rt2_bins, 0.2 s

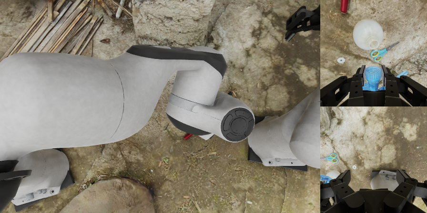R 215 -418 335, 0 0 -100, -33 -94 0, 85. L 151 -172 144, 48 -7 -88, 64 71 29, 29. Camera -81 11 853, 30 -4 -95, -13 -99 0

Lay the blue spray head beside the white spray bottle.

0 128 128 128 128 128 128 0 124 148 127 143 146 111 254
